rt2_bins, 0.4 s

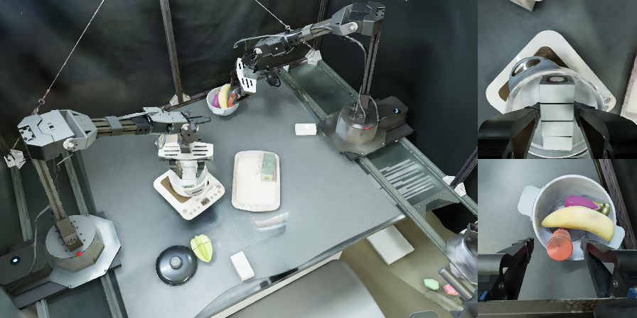R 299 -155 87, 22 30 -93, 93 -35 10, 54. L 58 114 77, 1 -1 -100, -46 -89 1, 36. Camera -617 302 1005, 55 -29 -78, -46 -89 0

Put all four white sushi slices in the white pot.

0 128 129 126 128 128 128 36 128 128 126 128 128 128 255
